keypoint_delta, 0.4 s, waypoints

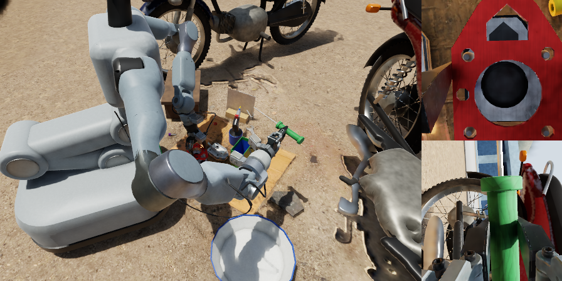R 280 643 698, 63 -7 77, -5 -100 -5, 22. L -61 986 892, 22 96 -19, -68 1 -73, 82. Camera 1109, 0 71 71, 100 0 0

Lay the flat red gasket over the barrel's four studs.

R500500500499479499501521501 L498510501529500530473500471
